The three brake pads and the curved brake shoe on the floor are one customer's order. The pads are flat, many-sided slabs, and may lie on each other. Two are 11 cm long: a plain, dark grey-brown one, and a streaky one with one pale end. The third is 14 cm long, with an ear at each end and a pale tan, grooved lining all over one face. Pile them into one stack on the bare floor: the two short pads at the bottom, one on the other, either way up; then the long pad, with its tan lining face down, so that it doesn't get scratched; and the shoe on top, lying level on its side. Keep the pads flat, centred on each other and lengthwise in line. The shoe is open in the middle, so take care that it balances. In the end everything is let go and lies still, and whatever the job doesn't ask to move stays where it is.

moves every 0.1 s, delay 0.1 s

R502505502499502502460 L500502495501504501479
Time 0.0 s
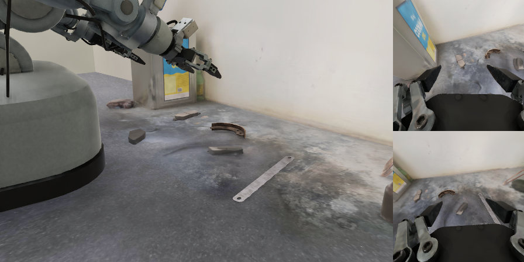C519 R506538463564556553564500423102e395467364 L449541551576556533539500408102e312466498

R504509503499504504460 L500505491502508503479
R507514507499507505470 L499509485503513505484
R508518507498509507489e511521514 L499511480503517506495
R508520510498510508500e516523513 L499512479503518506500e495495539
R508519510498509507500 L500512481504518506500
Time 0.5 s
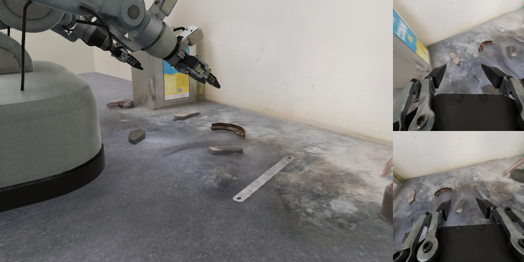C519 R508545464564563543554503416062e396474370 L449545544578560519520506402081e310465508

R507520511499509507500 L500513480504518507500
R508520509498509508500e515522520 L500513481503518507500
R508521509498509508500e520522517 L500512481503518506500
R509519509498508507500 L500513482504518506500
R507521509498509507500 L500514481504518506500
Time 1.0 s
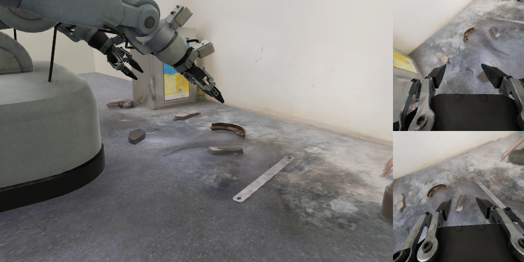C519 R512555468561574530539506408062e403485381 L449551534573568499486513402081e311464526

R508521508498509507500e515519526 L500514483504518506500
R507522507498509508500e521517521 L500515483504518506500
R508521507497509507500 L500515484504518506500
R507521508498509508500 L500516484503517506500
R506522507498509508500e518514527 L500516485503517506500
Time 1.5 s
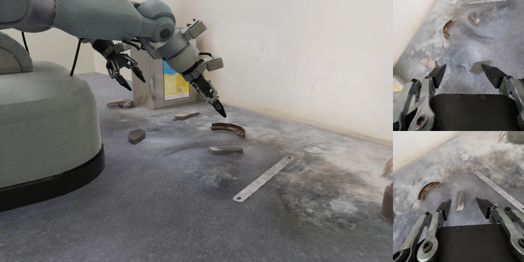C519 R515566471554583517522506403062e409494395 L448558524562576481454516413081e318466542

R508522504497510507500e523512521 L500517485504518506500
R507522506497509507500 L501517486504518506500
R505522507498509508500 L501517487504518506500
R504523504498509508500e521508523 L500518489504518506500
R504524502497510508500e527508515 L500519489504517506500
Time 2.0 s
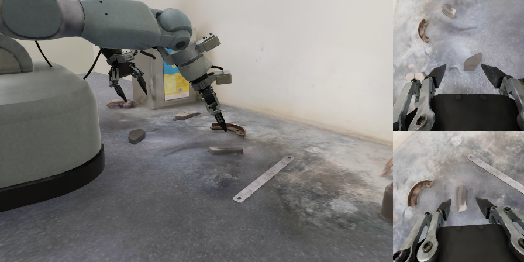C519 R517579473542591504502504400062e417499410 L448568516542585468424514436081e332472553

R505523502497509507500 L501519490504517506500
R503517503498506506500 L502519489503518505500
R501513501499505505500e520503503 L502520491503518505500
R501507500499503502500e519502492 L500522493504517506500
R503502499 L501520494504516506500
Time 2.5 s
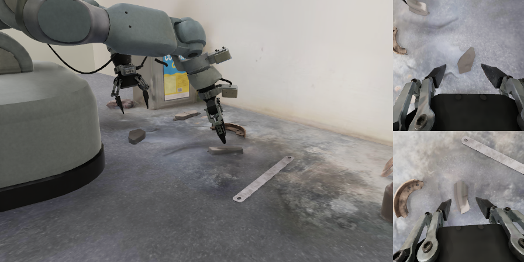C519 R518586474533594497491501400062e426501414 L447577511524590463408509461081e345478558

L502513497502510504500
Re514500487 L502511499502508502500
Re519499482 L499512500502509503500
R502500498 L500510498501508503500
L502509500502506502500
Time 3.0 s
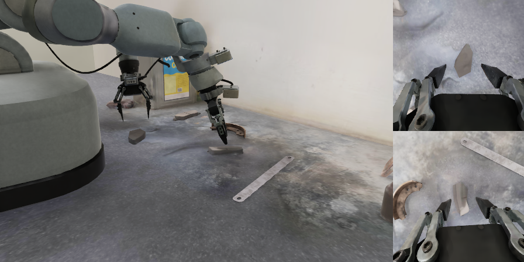C519 R519587474534594497491500400062e433502409 L447583509511592464402503479081e356482559

R498501501e518498484 L500508499502505502500
Re524497480 L500507498501506502500
R502499497 L500507500501506502500
L501507501501505502500
Re516497487 L500505500501503501500
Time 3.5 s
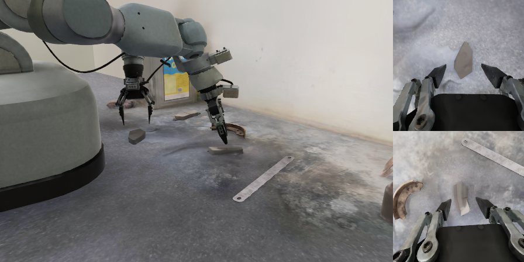C519 R519587474534594497491500400062e437501406 L447587509504594465401500489081e362484559

Re516497487 L501502500
R502499499
hold
hold
hold
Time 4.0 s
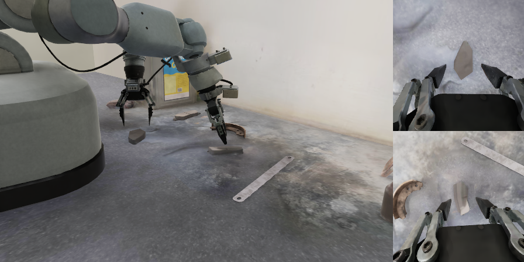C519 R519587474533594497491500400062e440501404 L447588509503594465400500491081e364485559

hold
hold
hold
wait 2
R500504500 L499504501
R500509500 L499509501
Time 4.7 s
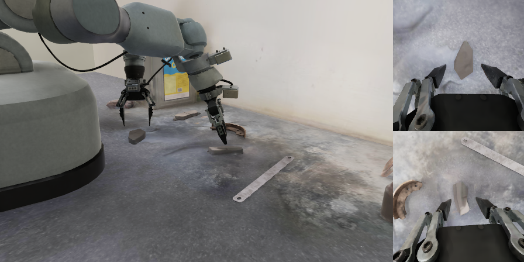C519 R519587474533594497491500400062e442500403 L447588509503594466400500491081e364485559

R500512499e515498493 L499511501
R499512499e518497491 L499511500
R501509498 L499509500500499500500
R499509500 L499508500
R499507499 L498507499
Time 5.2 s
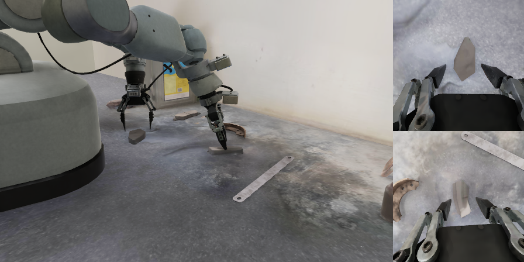C519 R519591474533594497491500400062e446500401 L447593509503594466400500491081e365486558

R500507499e509498497 L498507499
R500508500e511498497 L498507499
R501507499 L499506499
R499504500 L499503499
hold
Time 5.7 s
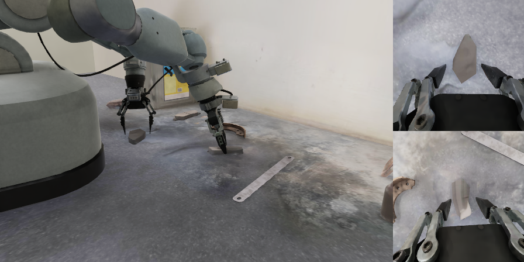C519 R519594474533594497491500400062e449499400 L447596509503594466400500490081e366486558

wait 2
Le506493512
Le513487523
L499501504e518483528
L499500503e521481528
L498501502e524479529
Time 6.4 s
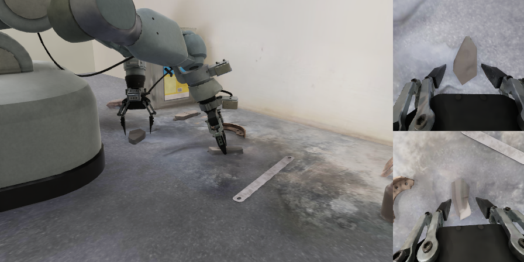C519 R519594474533594497491500400062e449499400 L448595508504594465400501490081e370483564

L497501504e527477529
L496502505e529475529
L495502507e531473528
L495502507e534472526
L496502507e536472524
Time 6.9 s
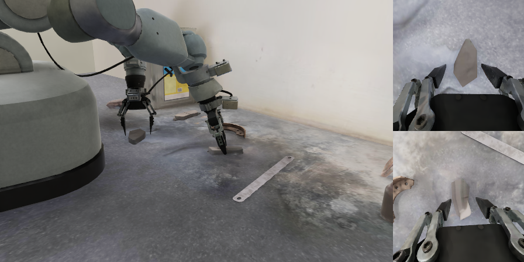C519 R519594474533594497491500400062e449499400 L448595507504593464400501491081e381475573

L496502508e537471521
L496502508e538471518
L497502507e540471515
L497502508e541471512
L497502510e542471510
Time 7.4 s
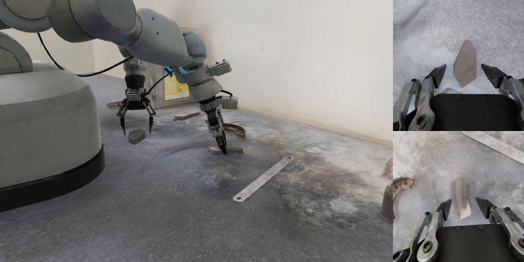C519 R519594474533594497491500400062e449499400 L447595506504593464400500491081e395465580

L498501510e543471507
L498501510e543471504
L498501510e544472500
L498501510e542473498
L499501510
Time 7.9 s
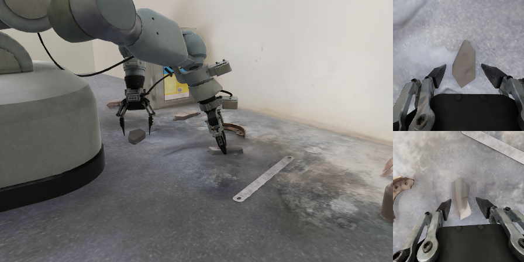C519 R519594474533594497491500400062e449499400 L447595507503593464400500491081e410456581

L500501509
L501501506
L501500503
L501500503
hold
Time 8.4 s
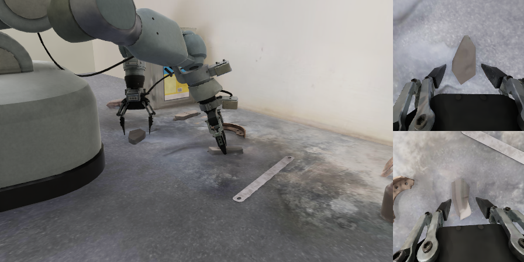C519 R519594474533594497491500400062e449499400 L447596509503594466400500491081e415452581

hold
hold
hold
hold
R500500500500500500460 L500500500499500500460
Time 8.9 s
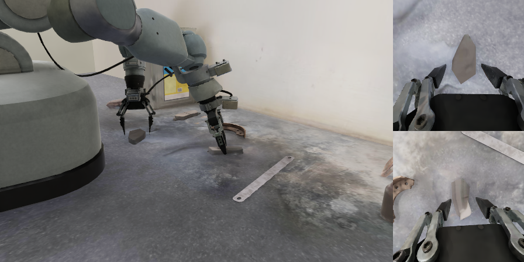C519 R519594474533594497491500400062e449499400 L447596509503594466400500490081e416452581

R500500500500500500460 L500500500499500500460
R500500500500500500460 L500501502500500500460
R500500500500500500466 L500501501500500500460
R500500500500500500466 L500501501500500500460
R500500500500500500466 L500501501500500500460
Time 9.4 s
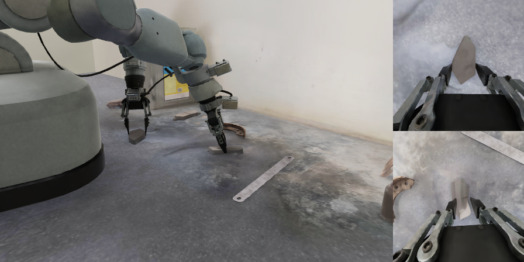C519 R519594474533594497491500400035e449499400 L447596509503594465400500491053e416451581

R500493500 L500492501501498500490
R500487500 L500483501501496500490
R501485501500496500490 L505480499499489500490
R503486500500492499490 L511483497498483499490
R502489500500491499490 L514489499499481499490
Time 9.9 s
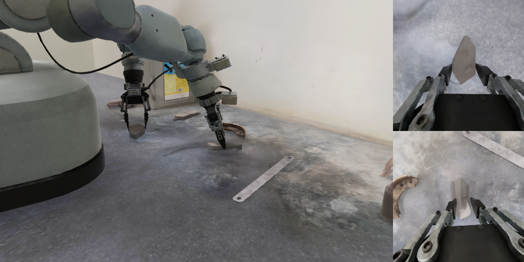C519 R518590474533594498496499400035e450498398 L448590511508594467403500475053e412450584

R500490503501490500490e514493484 L512491498499481500490
R499491505501489500490e517492484 L515492498498481499490
R501490505500489498490 L516493499498481499490
R499491507500490499490 L515495500499481500490
R499492506500490499490 L515495500499481499490
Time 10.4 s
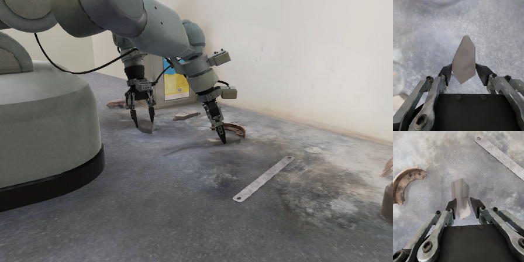C519 R516587476533594504514499401035e455495391 L455588513519594472418499443053e403453585

R500492506501490499490e520490488 L516495500499481499490
R499492506500489499490e524489487 L515496500499481500490e495506498
R500492507500489499490 L517495500499481499490e499506497
R498493509501489500490 L517495500500482498490
R498494507500490500490 L517496499499481499490
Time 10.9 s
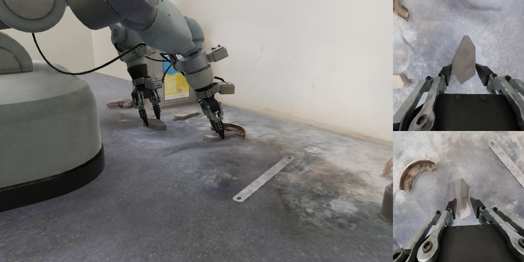C519 R514585479531594511532500405035e463491387 L462587516528594481443501418053e399457584

R499494506500490499490e525487493 L516497499498481499490
R499494508501489499490e529485493 L517498501499481499490e502509494
R500494507500489499490 L517498501500481499490e506509493
R498494508500489499490 L518498500500482499490
R498495508500489499490e522487497 L518498501499481499490
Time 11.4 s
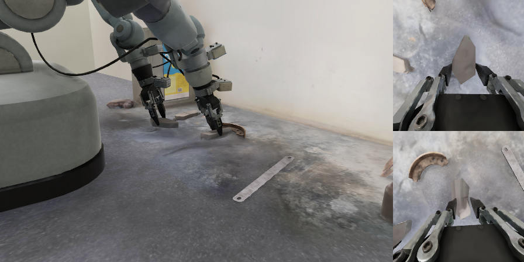C519 R513584482529594516547500412035e471487384 L467587517532594491471500404053e398462581

R499496505500492499490e525486498 L518498501499481499490
R502495504500494499490 L518499502499481499490
R501496503 L518500501499480499490
R501497502 L517500502500480499490e506514487
R501498501e515491501 L517500502500481499490e508513487
